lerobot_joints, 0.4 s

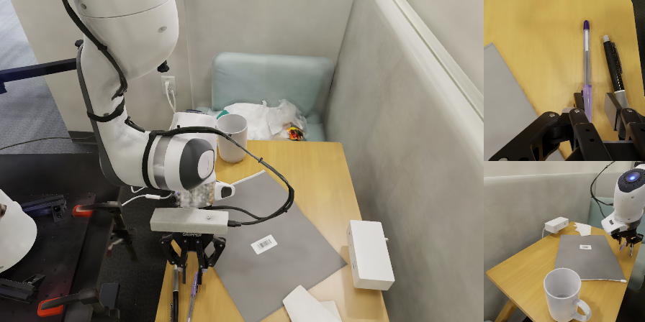R joints 13 31 -8 -142 -67 149 -13, 357 -45 38, -8 -53 -84, -99 12 2, 28. Camera 435 -380 713, 5 70 -71, 100 -8 0
{"j1.pos": 12.7, "j2.pos": 31.0, "j3.pos": -8.4, "j4.pos": -142.4, "j5.pos": -67.4, "j6.pos": 148.9, "j7.pos": -12.5, "grip.pos": 32}

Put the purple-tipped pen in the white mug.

{"j1.pos": 12.1, "j2.pos": 30.6, "j3.pos": -8.3, "j4.pos": -142.9, "j5.pos": -68.3, "j6.pos": 149.2, "j7.pos": -11.4, "grip.pos": 32}
